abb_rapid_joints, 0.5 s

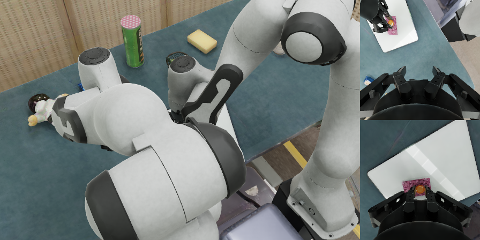R joints 28 16 9 -144 -7 160 39, 364 29 28, -1 0 -100, -67 -74 1, 26. L joints -5 -29 8 -164 5 136 77, 340 262 184, 1 0 -100, -83 56 -1, 76. Camera -293 346 1121, 52 -24 -82, -42 -91 0
T_ROB_R: MoveAbsJ [27.5,15.9,8.6,-144.5,-6.5,159.8,39.4], vmax, fine, tool0;
T_ROB_R: g_MoveTo 26.3;
T_ROB_L: MoveAbsJ [-4.6,-28.7,7.5,-163.9,5.1,135.7,77.3], vmax, fine, tool0;
T_ROB_L: g_MoveTo 75.8;

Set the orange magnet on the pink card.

T_ROB_R: MoveAbsJ [27.9,16.2,8.3,-144.2,-6.6,159.9,39.5], vmax, fine, tool0;
T_ROB_R: g_MoveTo 52.2;
T_ROB_L: g_MoveTo 75.9;
